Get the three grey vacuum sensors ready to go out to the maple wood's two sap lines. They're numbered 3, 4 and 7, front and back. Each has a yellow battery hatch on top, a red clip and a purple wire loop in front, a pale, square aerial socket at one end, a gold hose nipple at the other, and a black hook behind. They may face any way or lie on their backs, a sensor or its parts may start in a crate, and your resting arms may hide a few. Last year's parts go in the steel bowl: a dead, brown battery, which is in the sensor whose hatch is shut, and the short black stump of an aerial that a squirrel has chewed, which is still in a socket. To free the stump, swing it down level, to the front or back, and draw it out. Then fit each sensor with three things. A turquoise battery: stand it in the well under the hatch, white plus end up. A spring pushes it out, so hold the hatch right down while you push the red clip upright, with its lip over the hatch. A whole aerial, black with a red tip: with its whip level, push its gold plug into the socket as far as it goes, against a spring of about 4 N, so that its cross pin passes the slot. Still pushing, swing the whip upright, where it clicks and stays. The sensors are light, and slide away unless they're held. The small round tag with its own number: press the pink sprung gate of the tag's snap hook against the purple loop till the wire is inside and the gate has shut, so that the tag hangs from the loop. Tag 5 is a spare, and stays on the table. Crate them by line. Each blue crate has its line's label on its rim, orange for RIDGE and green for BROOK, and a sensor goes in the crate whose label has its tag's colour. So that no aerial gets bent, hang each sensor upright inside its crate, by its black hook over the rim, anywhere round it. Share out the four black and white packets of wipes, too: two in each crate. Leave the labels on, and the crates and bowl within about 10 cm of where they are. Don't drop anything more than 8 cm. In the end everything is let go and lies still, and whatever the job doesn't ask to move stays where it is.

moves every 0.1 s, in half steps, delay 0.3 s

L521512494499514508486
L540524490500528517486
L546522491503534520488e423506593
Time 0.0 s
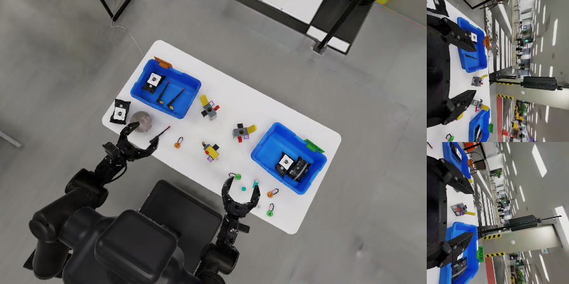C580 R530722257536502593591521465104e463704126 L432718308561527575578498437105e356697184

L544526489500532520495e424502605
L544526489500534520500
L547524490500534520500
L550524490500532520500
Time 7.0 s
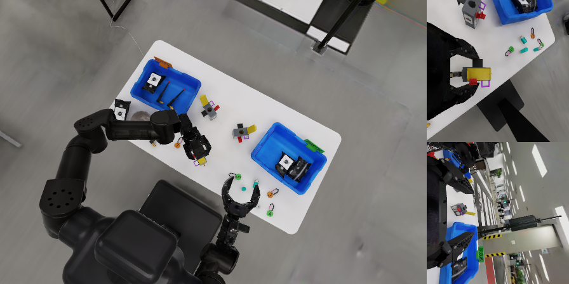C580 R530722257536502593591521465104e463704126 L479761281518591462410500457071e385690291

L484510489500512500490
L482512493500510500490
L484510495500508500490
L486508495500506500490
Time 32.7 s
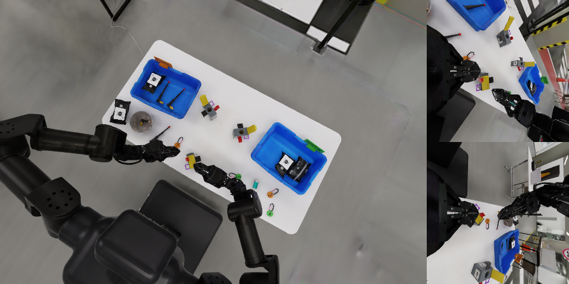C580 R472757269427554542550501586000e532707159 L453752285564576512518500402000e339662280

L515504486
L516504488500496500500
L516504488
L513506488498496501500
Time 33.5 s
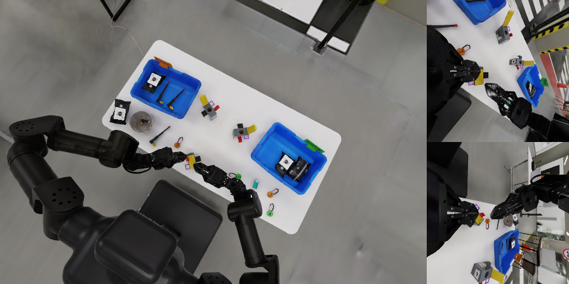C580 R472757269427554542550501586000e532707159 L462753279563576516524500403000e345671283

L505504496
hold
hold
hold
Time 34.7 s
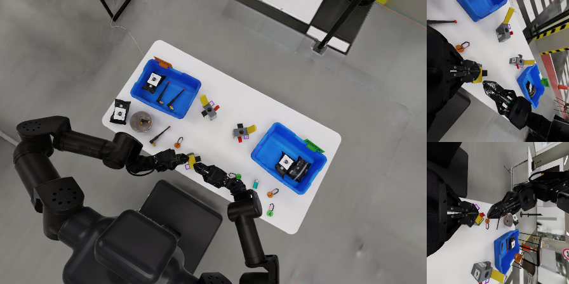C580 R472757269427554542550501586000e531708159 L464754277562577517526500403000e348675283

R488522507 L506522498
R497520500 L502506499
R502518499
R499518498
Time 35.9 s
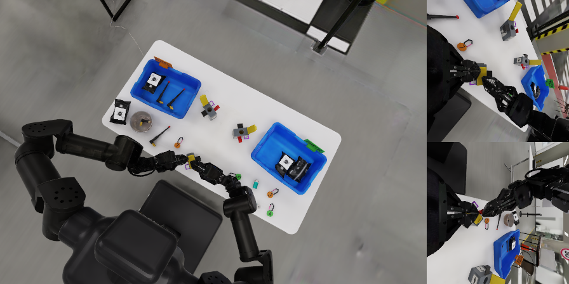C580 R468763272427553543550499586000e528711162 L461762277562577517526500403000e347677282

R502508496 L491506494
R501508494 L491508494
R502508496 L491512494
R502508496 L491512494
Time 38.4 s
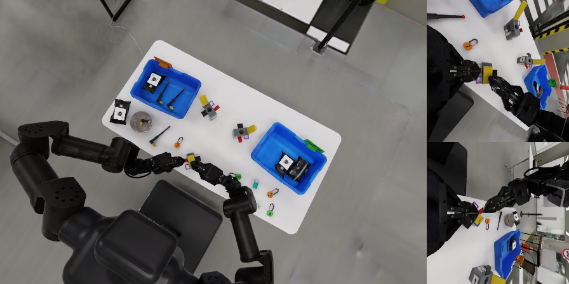C580 R468761272428554543551500586000e529710161 L457762275561577516526499403000e345675281

R556488468489526488500 L508486521506536505500
R556502465487528490500 L507488520506536505500
R553504468490526490500 L509490518505534504500
R533500480494516495500 L506494515504520502500
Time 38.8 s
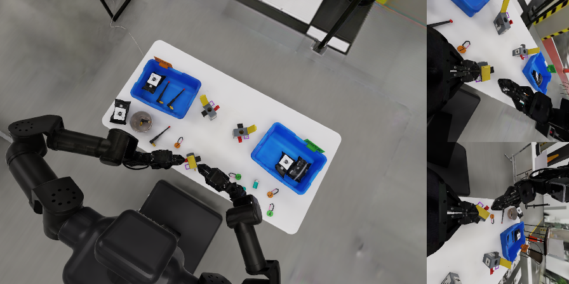C580 R479756266439562549563501577000e533705153 L458757276561579503504501400000e345670283

R510496493 L505496514502522503500
R500494503 L504498509502534506500
R498494501 L507496520506536505500
R498494501 L508496517506538505500
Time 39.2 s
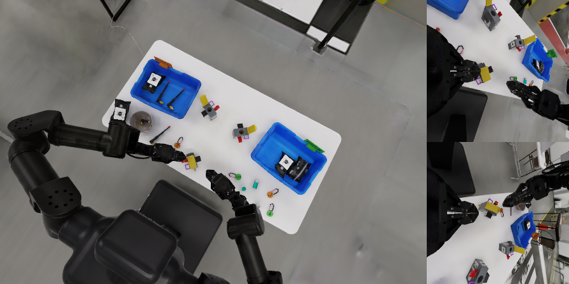C580 R488757261450569553574503567000e533703146 L460756278558581492482503402000e348669285

R500494503 L508498517504538505500e524512512
R500496503 L509498518504536505500e526514511
R500496503 L508500517504536505500
L509500516504536505500
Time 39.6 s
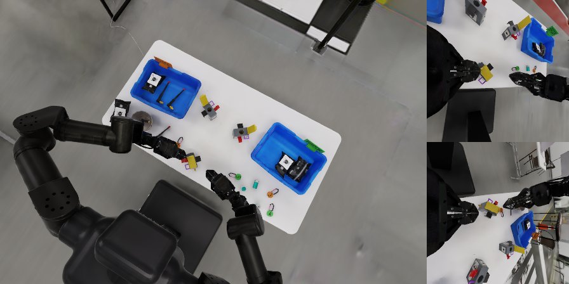C580 R488757261450569553574503567000e533703146 L460755280550584478455504411000e352670289

L508502517505536506500
L508502517506538505500
L508502517505538504500
L505504516504536505500
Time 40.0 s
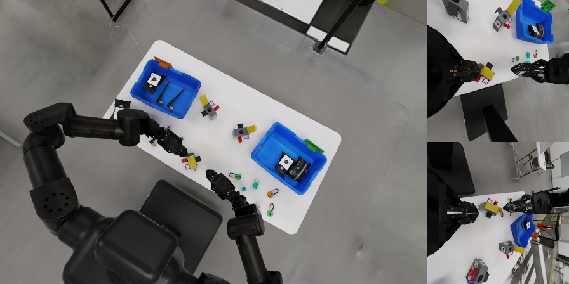C580 R488756261450569553574503567000e533703146 L462756282539586467432503427000e359672292

L505506516505536506500
L506506515505538506500
L505508514505538506500
L505510514505536506500
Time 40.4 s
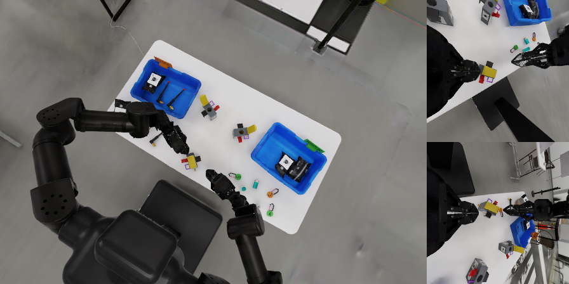C580 R488756261450569553574502567000e533703146 L463756285525588461414502449000e367673295

L504506509502520503500e530514503
L502502506e508510497
hold
hold
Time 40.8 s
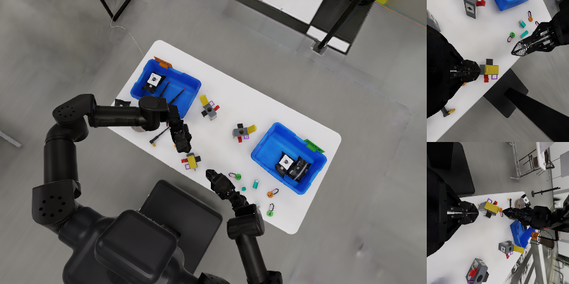C580 R488756261450569553574502567000e533703146 L464758287511590458404499473000e377674298

hold
L503522498
L506546495
L506530475
L507500462
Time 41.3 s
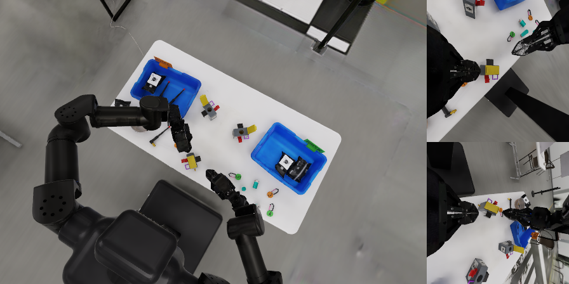C580 R488756261450569553574502567000e533703146 L464759287511590459404500474000e378676297

L511472464
L508462471
L512462469
L512470463
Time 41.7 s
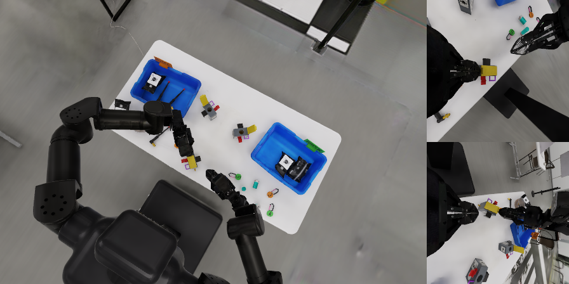C580 R488756261450569553574502567000e533703146 L466762282510590458404499473000e379677297

L508484474
L508490477
L508492474
L510490470
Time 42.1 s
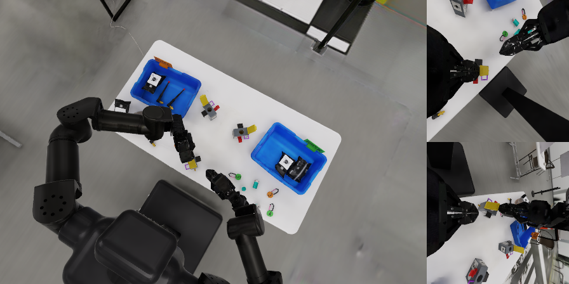C580 R488756261450569553574502567000e533703146 L467756276510590458404499473000e379676297

L508494477e502512496
L506498481e501512494
L504500482
L504500485
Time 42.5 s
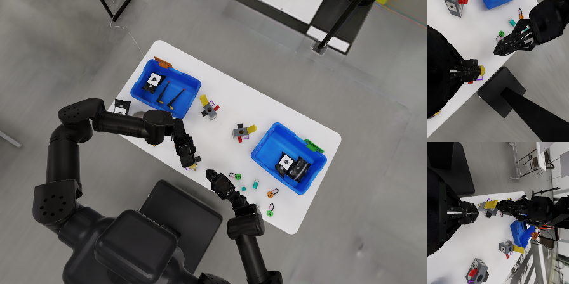C580 R488756261450569553574502567000e533703146 L469755271510591459404499473000e379676297

L505502486
L505502484
L504502485
L502502489
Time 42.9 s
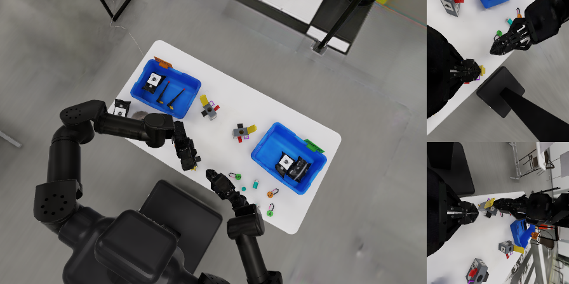C580 R488756261450569553574502567000e533703146 L469755269510590459404499473000e380678297

L501502494
L499500496
hold
hold
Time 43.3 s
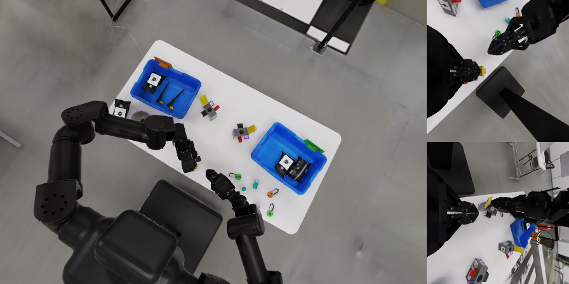C580 R488756261450569553574502567000e533703146 L470755267510590459404499473000e380678297

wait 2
L494482519
L490464540
L494478545513500500540
L497500532522500503540
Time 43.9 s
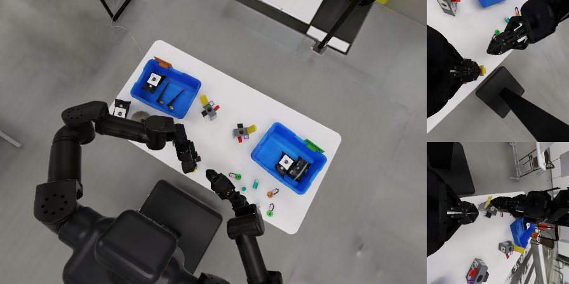C580 R488756261450569553574502567000e533703146 L469755266510590458403499474000e380678297

L496508511519502506532
L498508507516502505514
L498510504515502504500
L498512501515502504500
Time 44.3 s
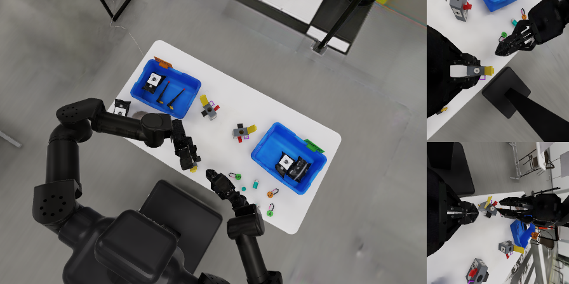C580 R488756261450569553574502567000e533703146 L468752274509594467404500473031e379675298

L498512501515502504500
L498510501512502503500
L500504500506502501500
hold
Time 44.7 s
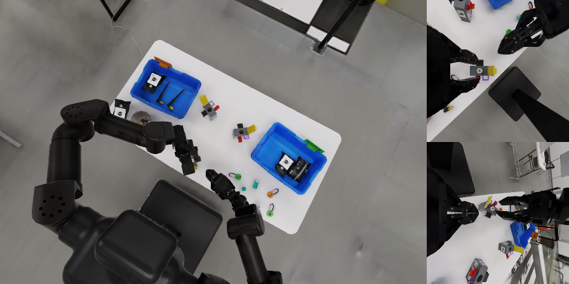C580 R488756261450569553574502567000e533703146 L468755275506598480403500474040e382675298

hold
hold
L501514502501500502500
L501526502
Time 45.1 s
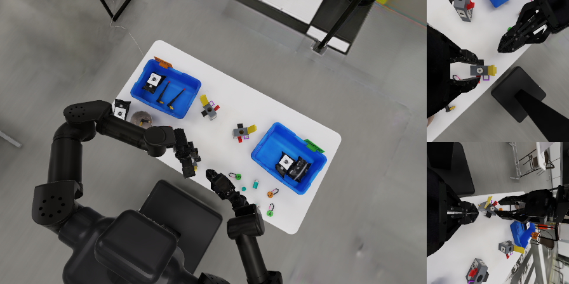C580 R488756261450569553574502567000e533703146 L467756275505598482403500475040e383676298

L499524498
L497520500
L500520500
L500520500
L500518500498498501500
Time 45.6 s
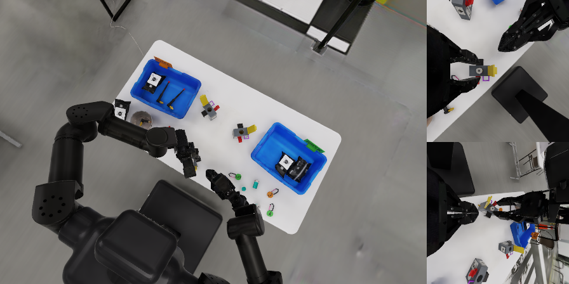C580 R488756261450569553574502567000e533703146 L468760275504598483403500475040e384677298

L500512500
L499512498
L500514497
L498516497
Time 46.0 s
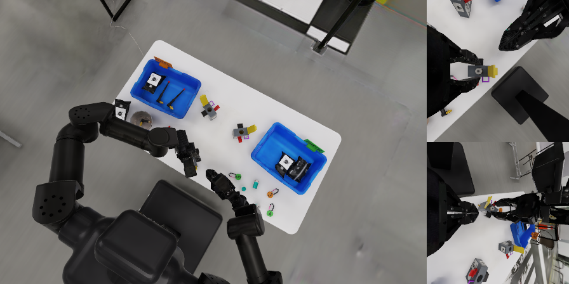C580 R488756261450569553574502567000e533703146 L468763276504598483403500474040e385678297

L499510498500500500461
L499504498501500502461
L500502500500500500471
L500500500500500500480
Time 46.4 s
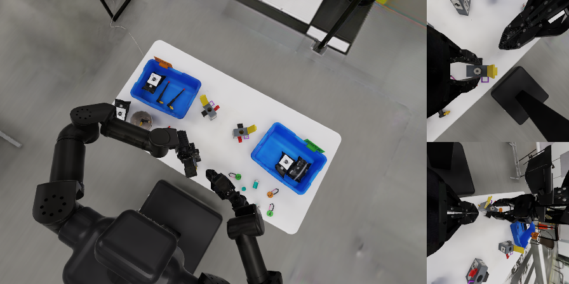C580 R488756261450569553574502567000e533703146 L468765275504598483403500474035e385679297

L500500500500500500480
L500500500500500500480
hold
hold
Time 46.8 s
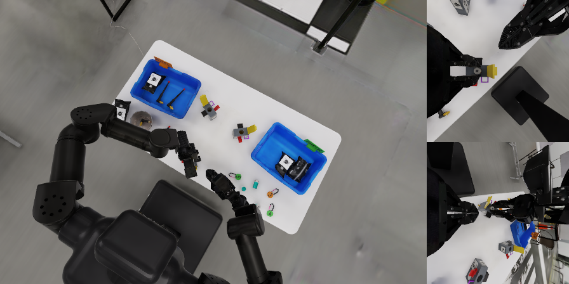C580 R488756261450569553574502567000e533703146 L468765275504598483403500474022e385679297

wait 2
L500480500
L500460500
L501448502
L502448503
L501438504
L499428506
L480448523512502499490
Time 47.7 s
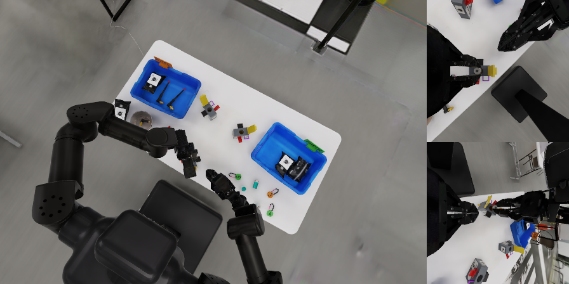C580 R488756261450569553574502567000e533703146 L467758275504598483403499474022e384676298

L458474537520504500490
L442494536521506504490
L443498538521506504490
L443500538520506503490e449490488
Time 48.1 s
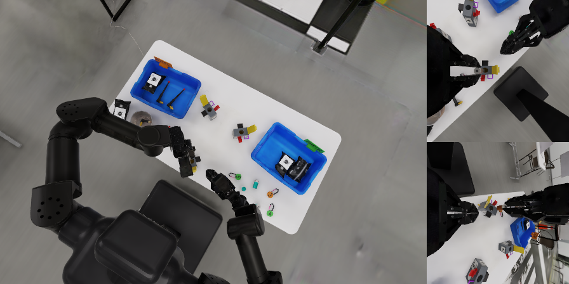C580 R488756261450569553574502567000e533703146 L464747278504599488403501475022e380671299

L443502538520508503490e446494485
L441508534518506504490
L441508534518506504490
L442508536520506503490
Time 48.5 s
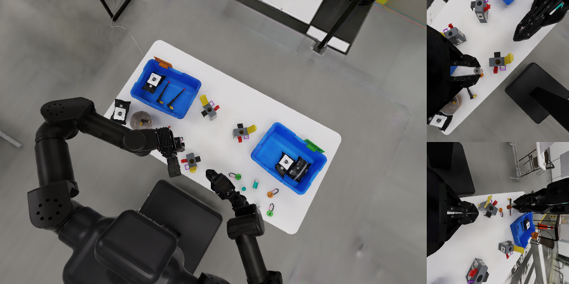C580 R488756261450569553574502567000e533703146 L453747287501600504402502479022e371667298

L445508536520506503490
L444510535520506503490
L445510536520506503490
L444512535518506504490
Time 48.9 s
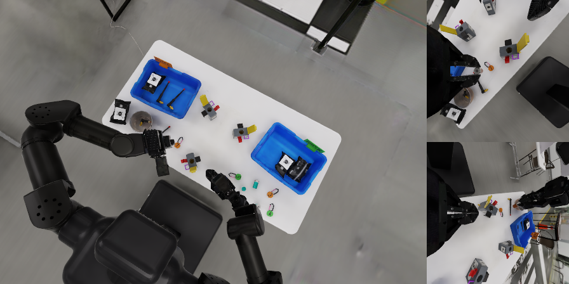C580 R488756261450569553574502567000e533703146 L441748295500598518401503484022e360665294

L444514535518506501490
L442516533518506501490
L441518532518506504490
L444518532518506504490
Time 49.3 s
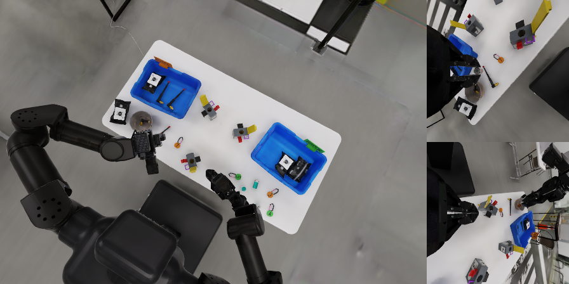C580 R488756261450569553574502567000e533703146 L430750304499594533401503489022e351663289

L442520533518506504490
L441522534518506504490
L441524534519504506490
L446524531518504504490
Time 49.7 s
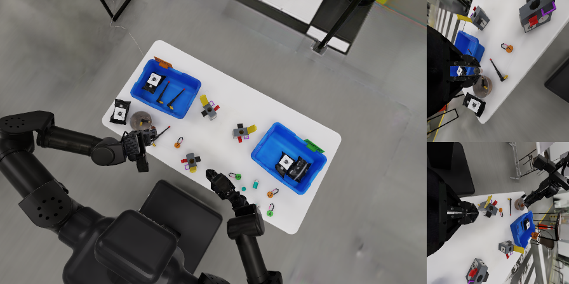C580 R488756261450569553574502567000e533703146 L419753311500588547400503494022e342661283

L454522525514504502490
L460518520510502503490
L477512510505500504490
L482510509506500501490
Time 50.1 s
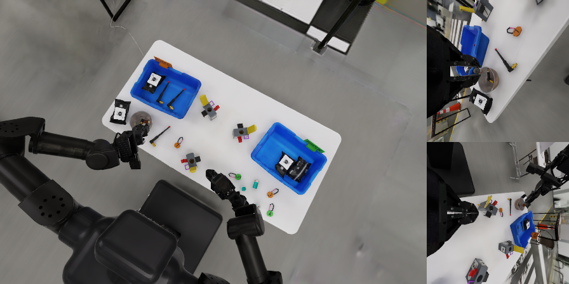C580 R488756261450569553574502567000e533703146 L408757319501581558400502499022e337660278

L484510509507502500490
L480512510507502502490
L485512506
L488510507503502500490
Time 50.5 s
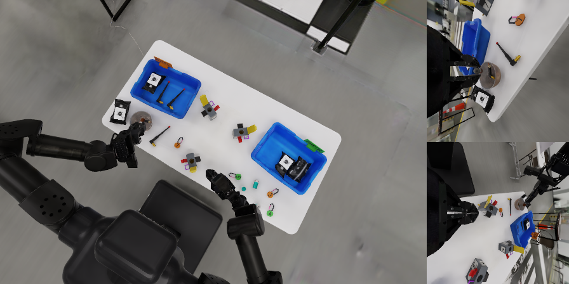C580 R488756261450569553574502567000e533703146 L404759322501578563400501500022e336660277

L489508508504502502490
L486508508504500502490
L488508507503500500490
L492506503
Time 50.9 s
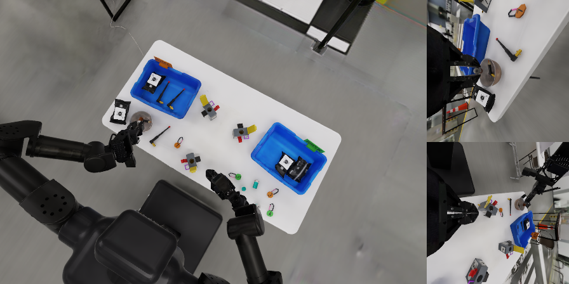C580 R488756261450569553574502567000e533703146 L401761323501576565400500501022e335660276

L496502501
hold
hold
L498514501
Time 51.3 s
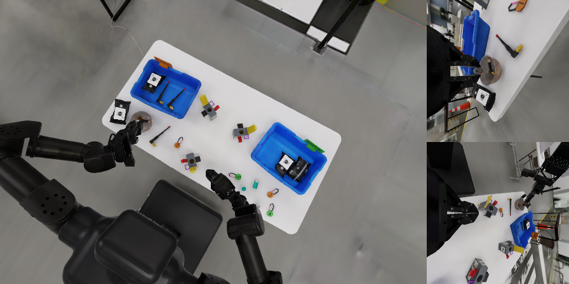C580 R488756261450569553574502567000e533703146 L399762324501575567400500501022e335661276

L500524503
L501524502
L500514500
L500512500
L500514500
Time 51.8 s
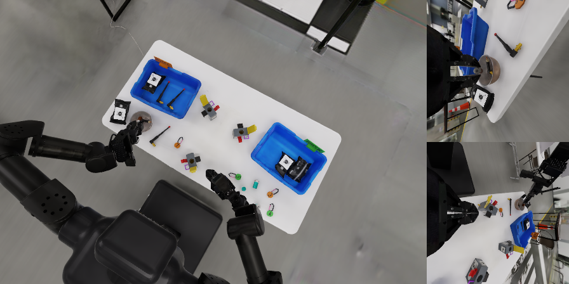C580 R488756261450569553574502567000e533703146 L399765325501574567400500501022e337662277

L500516500
L500516500
L501516502499502498490
L500512500
